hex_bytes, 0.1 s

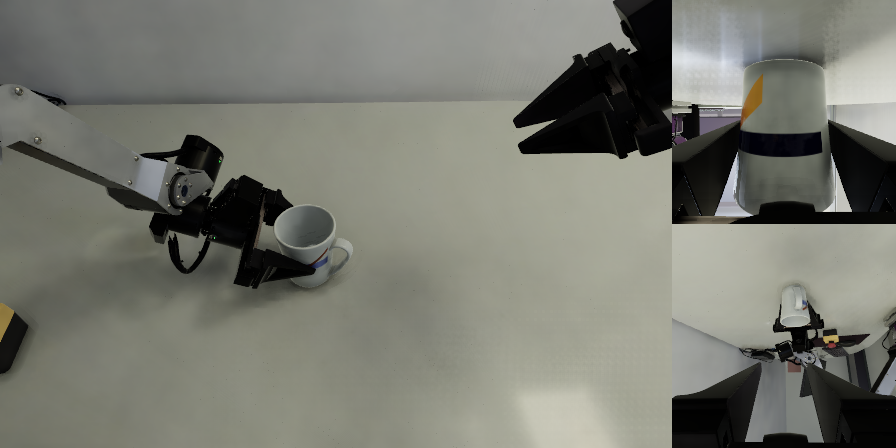R 189 210 332, -79 59 18, -23 -1 -97, 49. L -49 409 355, 91 42 -1, 2 -1 100, 75. Camera 462, -2 71 70, 100 2 0

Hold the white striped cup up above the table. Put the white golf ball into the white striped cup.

8008008008008008007477E38097FE7F67E883D8F3
